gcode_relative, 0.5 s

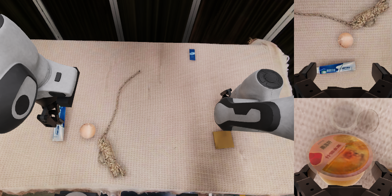R 426 -347 35, 3 -3 -100, -92 -39 -1, 85. L 322 243 294, -3 1 -100, -100 1 3, 85. Camera 149 -9 841, 37 2 -93, 6 -100 1

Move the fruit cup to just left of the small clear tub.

T1 G91 G1 X0.4 Y0.2 Z-0.5 A0.0 B0.0 C0.0 S84.5
